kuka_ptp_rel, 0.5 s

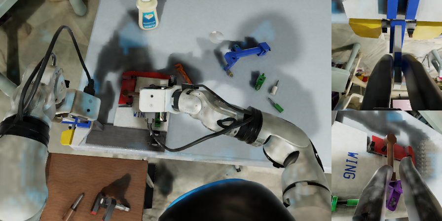R joints -61 -38 46 -3 14 42 20, 373 -10 72, 59 53 -61, 80 -32 50, 17. L joints -119 48 -120 38 -22 -4 -73, 365 197 131, 9 25 -96, -91 41 2, 7. Camera 111 33 661, 33 -11 -94, -32 -95 0

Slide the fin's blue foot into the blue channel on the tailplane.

R: GRIP(16.1)
L: PTP_REL {A1 -1.26, A2 0.19, A3 -0.01, A4 -4.12, A5 -0.29, A6 3.42, A7 0.40}
L: GRIP(0.0)
